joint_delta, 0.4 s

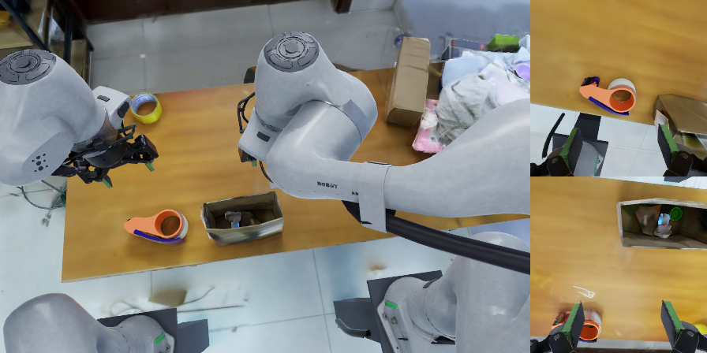R joints 69 -14 -26 -136 -6 126 -140, 353 -37 265, -1 4 -100, -12 99 4, 87. L joints 113 44 -128 -148 32 111 -53, 360 277 254, -7 -2 -100, 26 -97 0, 88. Camera 69 22 956, 33 -5 -94, -14 -99 0

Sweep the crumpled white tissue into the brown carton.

done
